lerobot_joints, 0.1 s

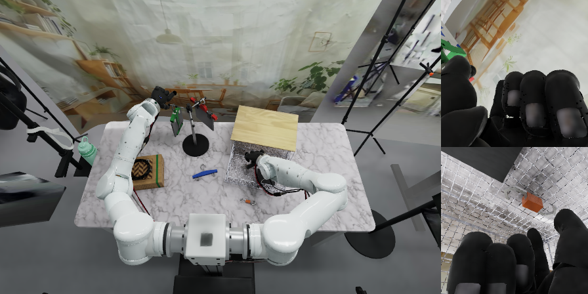R joints -15 -37 -26 -91 -1 17 -3, 489 -188 82, -10 55 -83, -98 7 16, 29, tips 0 -125 193, 17 -152 190, 11 -119 113, 15 -111 103, 21 -115 96. L joints 33 -53 -52 -71 73 -22 -18, 705 253 364, 43 0 -90, 88 -23 42, 49, tips -41 127 203, -31 178 203, -11 118 119, -7 115 105, 2 117 92. Camera -141 -50 1289, 52 2 -85, 2 -100 -1
{"right_j1.pos": -14.5, "right_j2.pos": -37.2, "right_j3.pos": -26.0, "right_j4.pos": -91.2, "right_j5.pos": -0.7, "right_j6.pos": 17.0, "right_j7.pos": -2.7, "right_grip.pos": 31, "right_thumb_x.pos": 0.1, "right_thumb_y.pos": -124.8, "right_thumb_z.pos": 192.8, "right_index_x.pos": 17.4, "right_index_y.pos": -152.2, "right_index_z.pos": 190.2, "right_middle_x.pos": 10.5, "right_middle_y.pos": -119.1, "right_middle_z.pos": 113.4, "right_ring_x.pos": 14.7, "right_ring_y.pos": -111.2, "right_ring_z.pos": 103.0, "right_little_x.pos": 20.9, "right_little_y.pos": -114.8, "right_little_z.pos": 96.2, "left_j1.pos": 32.8, "left_j2.pos": -53.0, "left_j3.pos": -52.2, "left_j4.pos": -71.1, "left_j5.pos": 72.6, "left_j6.pos": -22.1, "left_j7.pos": -17.8, "left_grip.pos": 53, "left_thumb_x.pos": -40.6, "left_thumb_y.pos": 126.8, "left_thumb_z.pos": 203.2, "left_index_x.pos": -30.7, "left_index_y.pos": 177.6, "left_index_z.pos": 203.4, "left_middle_x.pos": -11.2, "left_middle_y.pos": 118.1, "left_middle_z.pos": 119.0, "left_ring_x.pos": -7.2, "left_ring_y.pos": 114.5, "left_ring_z.pos": 105.3, "left_little_x.pos": 1.9, "left_little_y.pos": 117.3, "left_little_z.pos": 92.1}

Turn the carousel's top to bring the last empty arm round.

{"right_j1.pos": -14.5, "right_j2.pos": -37.2, "right_j3.pos": -26.0, "right_j4.pos": -91.2, "right_j5.pos": -0.7, "right_j6.pos": 17.0, "right_j7.pos": -2.7, "right_grip.pos": 30, "right_thumb_x.pos": -0.4, "right_thumb_y.pos": -124.2, "right_thumb_z.pos": 193.0, "right_index_x.pos": 17.4, "right_index_y.pos": -152.4, "right_index_z.pos": 190.3, "right_middle_x.pos": 10.6, "right_middle_y.pos": -119.1, "right_middle_z.pos": 113.5, "right_ring_x.pos": 14.7, "right_ring_y.pos": -111.2, "right_ring_z.pos": 102.9, "right_little_x.pos": 20.8, "right_little_y.pos": -114.9, "right_little_z.pos": 96.2, "left_j1.pos": 32.1, "left_j2.pos": -53.7, "left_j3.pos": -51.8, "left_j4.pos": -69.8, "left_j5.pos": 73.1, "left_j6.pos": -22.3, "left_j7.pos": -17.4, "left_grip.pos": 55, "left_thumb_x.pos": -39.9, "left_thumb_y.pos": 127.0, "left_thumb_z.pos": 203.1, "left_index_x.pos": -30.7, "left_index_y.pos": 177.5, "left_index_z.pos": 203.4, "left_middle_x.pos": -11.2, "left_middle_y.pos": 118.1, "left_middle_z.pos": 118.9, "left_ring_x.pos": -7.2, "left_ring_y.pos": 114.5, "left_ring_z.pos": 105.3, "left_little_x.pos": 1.9, "left_little_y.pos": 117.3, "left_little_z.pos": 92.1}
